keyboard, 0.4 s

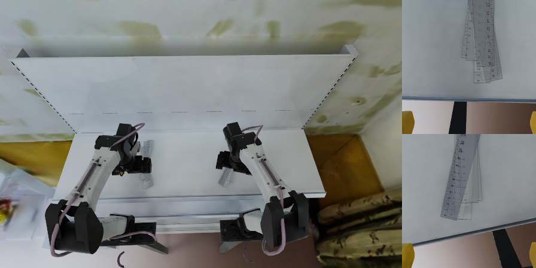R 139 800 342, 1 100 8, 98 0 -20, 85. L -258 799 332, 0 100 8, 100 -1 7, 86. Camera 934, 1 84 54, 100 -1 0

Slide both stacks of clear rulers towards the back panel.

R> a5 f24 s4 k2 e2 j1 x1 L> d6 f24 s4 k2 x1
